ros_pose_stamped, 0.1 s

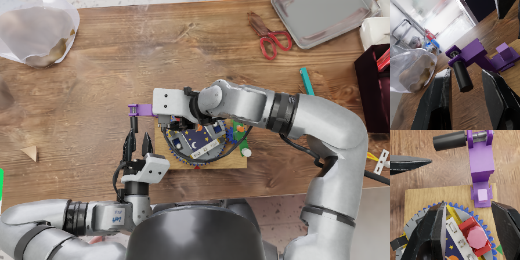R 287 56 156, 10 62 -78, 99 -7 7, 42. L 246 124 156, 99 -2 -14, -10 -78 -62, 29. Camera 106 9 737, 24 -1 -97, -5 -100 0
right_pose: {position: {x: 0.2870, y: 0.0561, z: 0.1560}, orientation: {x: -0.681, y: -0.653, z: -0.264, w: 0.199}}
right_gripper: {position: 0.0415}
left_pose: {position: {x: 0.2460, y: 0.1237, z: 0.1563}, orientation: {x: -0.709, y: 0.256, z: -0.622, w: 0.212}}
left_gripper: {position: 0.0286}

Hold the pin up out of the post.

right_pose: {position: {x: 0.3022, y: 0.0810, z: 0.1513}, orientation: {x: -0.661, y: -0.681, z: -0.282, w: 0.142}}
right_gripper: {position: 0.0413}
left_pose: {position: {x: 0.2343, y: 0.1274, z: 0.1524}, orientation: {x: -0.685, y: 0.203, z: -0.670, w: 0.204}}
left_gripper: {position: 0.0296}
